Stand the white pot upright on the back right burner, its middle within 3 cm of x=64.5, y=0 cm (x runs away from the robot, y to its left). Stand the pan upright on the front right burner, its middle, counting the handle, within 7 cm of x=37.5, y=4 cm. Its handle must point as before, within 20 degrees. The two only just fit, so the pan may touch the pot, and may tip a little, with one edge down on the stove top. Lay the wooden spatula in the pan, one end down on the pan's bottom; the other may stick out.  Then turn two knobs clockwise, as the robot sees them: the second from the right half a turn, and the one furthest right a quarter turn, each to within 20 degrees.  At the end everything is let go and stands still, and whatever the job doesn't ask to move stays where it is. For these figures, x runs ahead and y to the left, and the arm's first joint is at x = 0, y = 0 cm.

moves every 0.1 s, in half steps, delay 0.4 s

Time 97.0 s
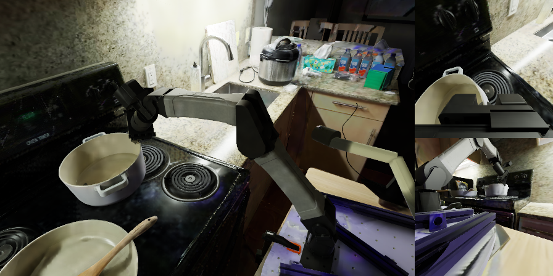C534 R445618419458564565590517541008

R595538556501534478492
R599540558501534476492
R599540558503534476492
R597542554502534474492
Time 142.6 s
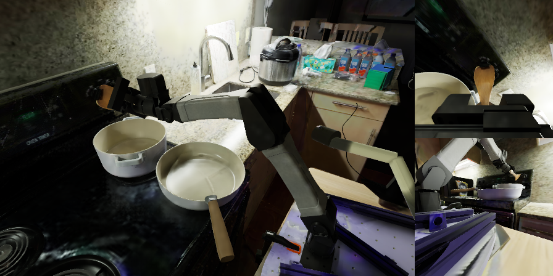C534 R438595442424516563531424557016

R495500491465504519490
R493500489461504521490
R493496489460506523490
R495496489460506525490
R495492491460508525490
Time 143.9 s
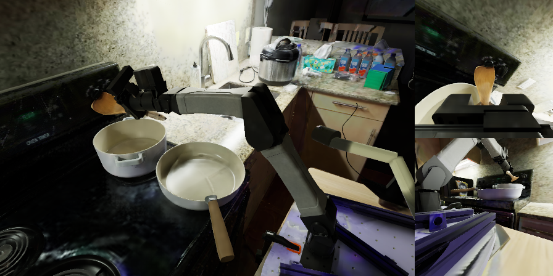C534 R436598436422527556542455579016

R507480521501510508490
R507480521501510508490
R507478521501510508490
R507478521501510508490
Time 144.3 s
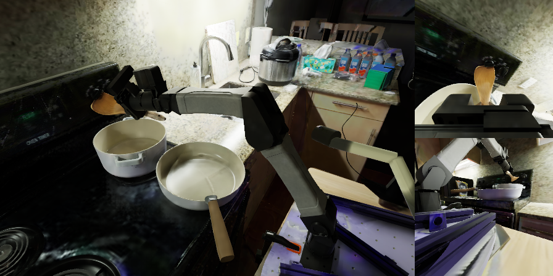C534 R435598436422527556542457580016

R507480521501510508490
R507480521501510508490
R507478521501510508490
R507480521501510508490
R507480521501510508490
R507478521501510508490
R507478521501510508490
R511476526494512511490
R512474530486514516490
R512472530479516519490
R514472532475518521490
R512474530475520521490
R512476530475522521490
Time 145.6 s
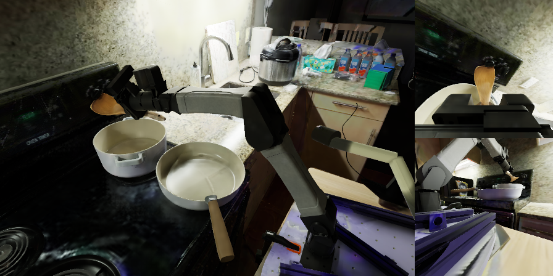C534 R435598435421528555542459581016

R514478532481522518490
R515480534490520515490
R517480539496520512490
R516480541501520510490
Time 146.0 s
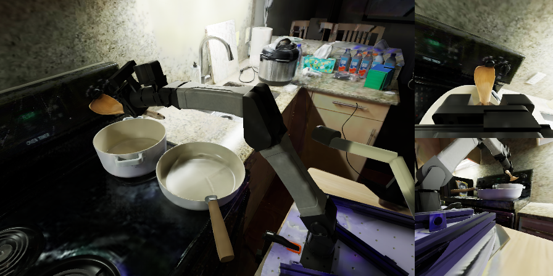C534 R435597434420531552544472585016

R518480541501520508490
R518480543503520508490
R518480543503520506490
R518480543503520506490
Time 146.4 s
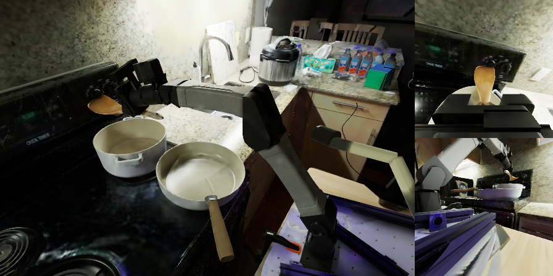C534 R434597433420532550546480586016

R518480543503520506490
R518480545505520507490
R520480545505520507490
R520482545505520507490
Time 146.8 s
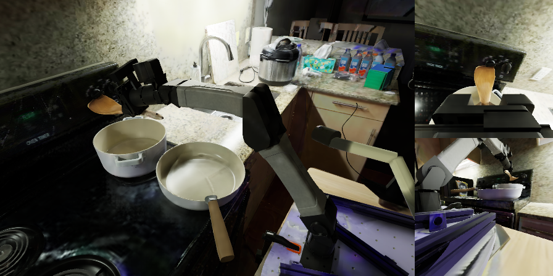C534 R434597433420532550546481587016

R520482545505520507490
R518482543505520507490
R518482543507520507490
R518482543507520505490
R518482543507520505490
